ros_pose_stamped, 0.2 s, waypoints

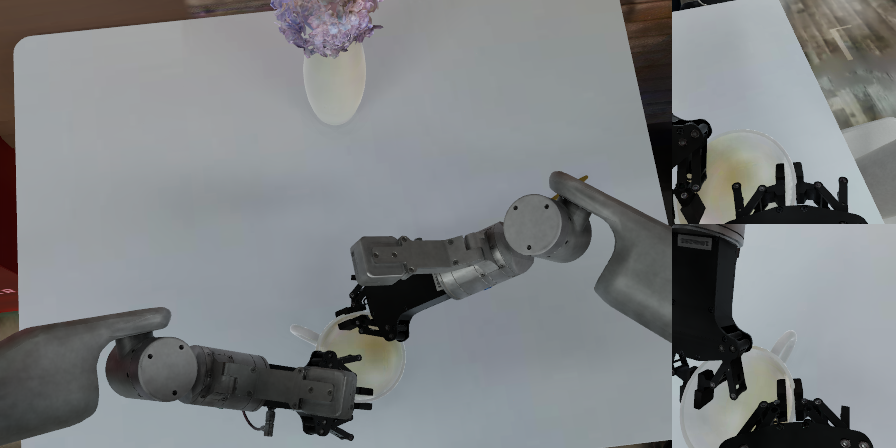R 293 -7 64, -17 78 -60, 98 14 -11, 6. L 203 -8 60, -16 -78 -60, -98 21 -1, 8. Camera 165 22 1010, 24 -3 -97, -11 -99 0
right_pose: {position: {x: 0.2926, y: -0.0069, z: 0.0640}, orientation: {x: -0.605, y: -0.659, z: -0.255, w: 0.367}}
right_gripper: {position: 0.0061}
left_pose: {position: {x: 0.2031, y: -0.0081, z: 0.0600}, orientation: {x: 0.560, y: -0.699, z: 0.284, w: 0.343}}
left_gripper: {position: 0.0081}

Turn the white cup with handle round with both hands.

right_pose: {position: {x: 0.2901, y: 0.0031, z: 0.0649}, orientation: {x: -0.542, y: -0.712, z: -0.221, w: 0.389}}
right_gripper: {position: 0.0000}
left_pose: {position: {x: 0.2024, y: -0.0152, z: 0.0609}, orientation: {x: 0.622, y: -0.645, z: 0.314, w: 0.315}}
left_gripper: {position: 0.0000}
